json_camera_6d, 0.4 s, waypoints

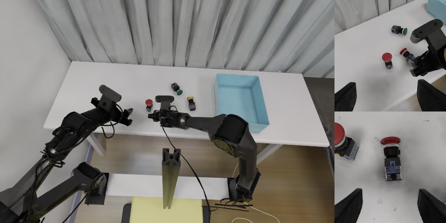R -8 18 969, -5 -3 100, 100 3 5, 63. L -168 -19 749, 35 -26 90, 85 50 -18, 66. Camera 922, 1 -53 -85
{"right": {"position": [-0.008, 0.018, 0.969], "rotation": [0.032, -0.999, -0.029, 0.998, 0.030, 0.048], "gripper": 0.063}, "left": {"position": [-0.168, -0.019, 0.749], "rotation": [0.404, -0.826, -0.393, 0.846, 0.501, -0.182], "gripper": 0.066}}

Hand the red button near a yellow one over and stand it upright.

{"right": {"position": [-0.018, 0.017, 0.983], "rotation": [0.087, -0.991, -0.105, 0.996, 0.090, -0.025], "gripper": 0.062}, "left": {"position": [-0.152, -0.031, 0.759], "rotation": [0.337, -0.848, -0.408, 0.858, 0.455, -0.237], "gripper": 0.066}}
